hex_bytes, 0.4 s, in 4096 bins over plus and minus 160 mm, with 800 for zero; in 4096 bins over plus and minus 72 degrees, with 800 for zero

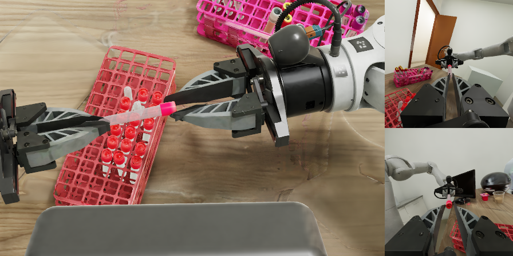R -8 600 320, -97 -1 -23, -22 29 93, 26. L -91 599 300, 97 0 23, 22 -29 -93, 9. Camera 842, 1 90 44, 100 -1 0

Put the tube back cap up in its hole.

80380185A7FE8017FBFFF800800800800800800FFF
